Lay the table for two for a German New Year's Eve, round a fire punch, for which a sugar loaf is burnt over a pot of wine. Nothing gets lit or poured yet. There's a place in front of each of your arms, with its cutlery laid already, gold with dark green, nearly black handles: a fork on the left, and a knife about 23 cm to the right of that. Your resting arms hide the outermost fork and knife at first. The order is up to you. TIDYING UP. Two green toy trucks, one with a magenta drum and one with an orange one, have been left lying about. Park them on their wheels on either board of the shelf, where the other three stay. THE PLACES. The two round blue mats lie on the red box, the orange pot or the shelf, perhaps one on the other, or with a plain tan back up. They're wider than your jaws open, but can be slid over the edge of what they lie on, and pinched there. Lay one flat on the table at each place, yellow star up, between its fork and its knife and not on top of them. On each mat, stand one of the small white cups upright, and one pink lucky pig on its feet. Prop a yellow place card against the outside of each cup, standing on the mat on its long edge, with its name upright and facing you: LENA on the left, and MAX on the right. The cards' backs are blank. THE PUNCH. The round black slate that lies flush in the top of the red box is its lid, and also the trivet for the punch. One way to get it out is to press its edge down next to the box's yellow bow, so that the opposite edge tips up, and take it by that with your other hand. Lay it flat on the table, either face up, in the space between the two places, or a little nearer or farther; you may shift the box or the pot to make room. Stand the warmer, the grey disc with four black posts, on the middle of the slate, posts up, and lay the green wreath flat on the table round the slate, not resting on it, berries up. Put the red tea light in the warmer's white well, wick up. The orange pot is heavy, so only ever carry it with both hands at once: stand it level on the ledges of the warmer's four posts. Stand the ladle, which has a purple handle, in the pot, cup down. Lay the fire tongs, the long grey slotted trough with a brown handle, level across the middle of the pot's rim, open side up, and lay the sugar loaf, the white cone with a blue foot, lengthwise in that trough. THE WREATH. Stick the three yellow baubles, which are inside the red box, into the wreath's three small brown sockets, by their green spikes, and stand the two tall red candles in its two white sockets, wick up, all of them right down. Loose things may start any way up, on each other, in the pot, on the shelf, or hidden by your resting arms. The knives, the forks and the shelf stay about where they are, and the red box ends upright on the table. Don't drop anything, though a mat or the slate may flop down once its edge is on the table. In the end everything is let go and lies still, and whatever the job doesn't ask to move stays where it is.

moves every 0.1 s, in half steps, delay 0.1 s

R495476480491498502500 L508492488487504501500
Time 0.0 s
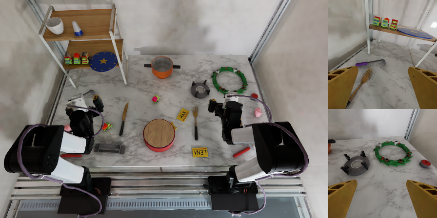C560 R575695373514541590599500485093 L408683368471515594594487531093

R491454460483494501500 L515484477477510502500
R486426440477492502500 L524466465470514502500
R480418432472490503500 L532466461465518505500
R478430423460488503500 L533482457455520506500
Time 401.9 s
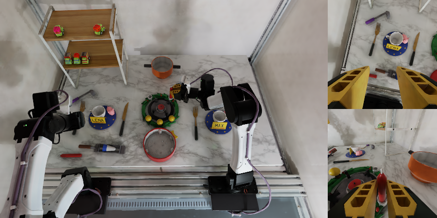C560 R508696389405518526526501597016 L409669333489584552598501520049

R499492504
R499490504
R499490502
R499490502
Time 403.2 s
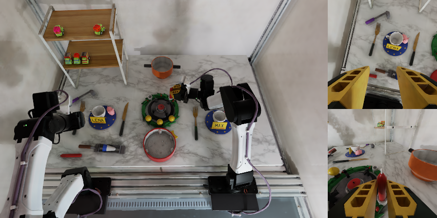C560 R508697390405519526527503596016 L409669333489584552598501520049

R499506502
R499506502
R499506502
R499506502
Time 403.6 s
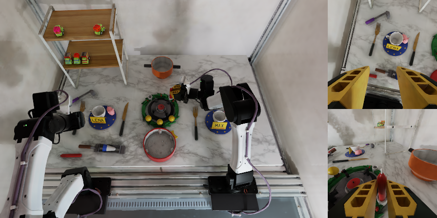C560 R508698390405519526527503596016 L409669333489584552598501520049

R500502500
hold
hold
hold
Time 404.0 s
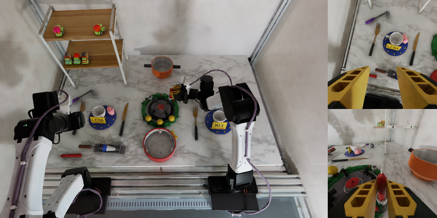C560 R508698390405518526527501596016 L409669333489584552598501520049

hold
hold
R501500498500500500529 L489524480485478487500
R499500498500500500528 L479548459470454475500
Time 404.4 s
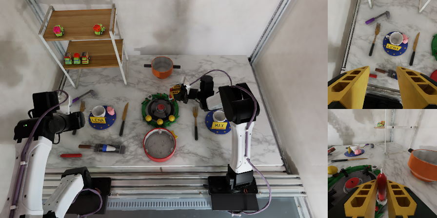C560 R508698390405518526527501596021 L409669333489585552598500520049

R523494492498500499517 L466564445463430462500
R545490488 L463570440461418456500
R560488480 L464572438461412454500
R563486470 L466574436464412452500
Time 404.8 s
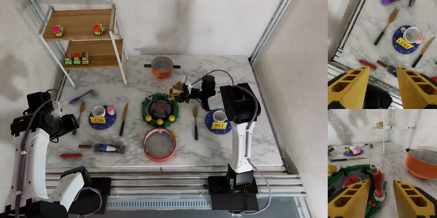C560 R512698391406518528529501596043 L401676326487593534584492554049

R543480466498494499500 L470574437466410453500
R526476466502490501500 L472572438468410453500
R511482470500490500500 L476576439468410451500
R504486472498492499500 L476578437467410449500
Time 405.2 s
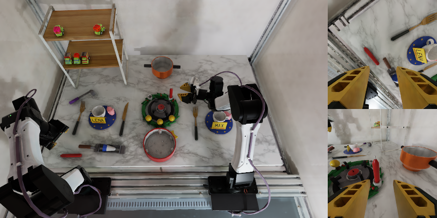C560 R519698390406518530530500595043 L391686319494599515547489588049

R501486475498492499500 L485578444471420454500
R500484477498494499500 L495578451474432459500
R500482479498494501500 L511566468483458470500
R502482480498494501500 L521560479489476480500
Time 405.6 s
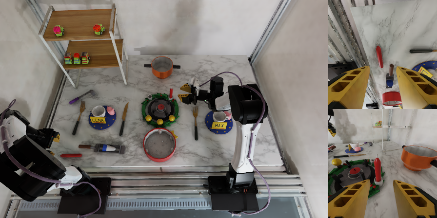C560 R520698389406518528529500596043 L385696311510599503505497600049

R501484484 L526540489494490486500
R501492488 L524528490495494488500
R500502492 L521520491497496489500
R499506496 L524520490495498488500
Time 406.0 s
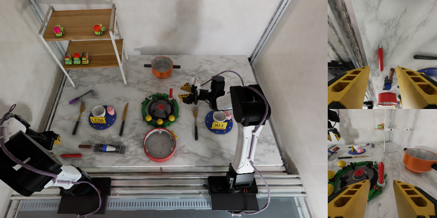C560 R520696387405518526526501596043 L385700310513599502499498600049

L524520488495498488500
L525520486495498488500
L522516488494498490500
L515508492497500495500
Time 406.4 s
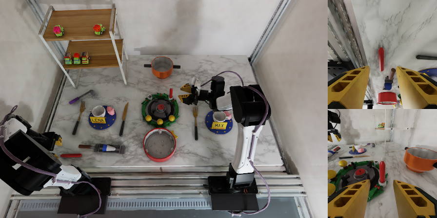C560 R520696386405518526526501596043 L387702309515599501498499600049

L507502496
L505502497
hold
hold
